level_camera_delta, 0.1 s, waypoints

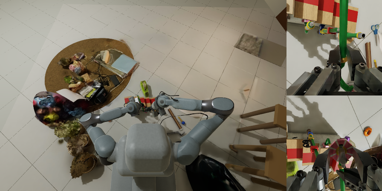R 49 1056 310, -41 91 2, -83 -36 -43, 35. L 6 1081 371, 25 89 37, 88 -37 30, 10. Camera 1453, 2 91 41, 100 -2 0

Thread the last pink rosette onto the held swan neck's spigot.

R500500498500500499510 L500500500500500500490
